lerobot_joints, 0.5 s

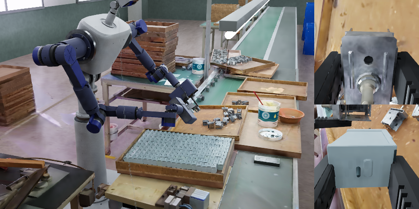R joints -55 113 84 -82 44 80 -44, 530 128 172, 5 92 -40, 75 -30 -59, 26. L joints 37 59 -22 -120 8 71 5, 530 236 166, 75 -21 -63, -67 -23 -71, 26. Base. Head 0 58. Camera 1050 -1615 876, -35 87 -34, 93 38 0
{"right_j1.pos": -54.5, "right_j2.pos": 113.1, "right_j3.pos": 84.1, "right_j4.pos": -81.7, "right_j5.pos": 43.9, "right_j6.pos": 79.8, "right_j7.pos": -43.6, "right_grip.pos": 32, "left_j1.pos": 36.8, "left_j2.pos": 59.0, "left_j3.pos": -22.5, "left_j4.pos": -120.0, "left_j5.pos": 8.5, "left_j6.pos": 71.1, "left_j7.pos": 5.2, "left_grip.pos": 31, "forward.pos": 0.0, "left.pos": 0.0, "turn_left.pos": 0.0, "pan.pos": -0.1, "tilt.pos": 57.9}

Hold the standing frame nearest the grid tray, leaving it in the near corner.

{"right_j1.pos": -51.2, "right_j2.pos": 114.9, "right_j3.pos": 82.8, "right_j4.pos": -70.5, "right_j5.pos": 47.3, "right_j6.pos": 73.8, "right_j7.pos": -49.7, "right_grip.pos": 0, "left_j1.pos": 36.2, "left_j2.pos": 56.1, "left_j3.pos": -19.4, "left_j4.pos": -121.1, "left_j5.pos": 11.7, "left_j6.pos": 69.2, "left_j7.pos": 9.8, "left_grip.pos": 0, "forward.pos": -0.1, "left.pos": -0.1, "turn_left.pos": 0.0, "pan.pos": 0.0, "tilt.pos": 57.9}
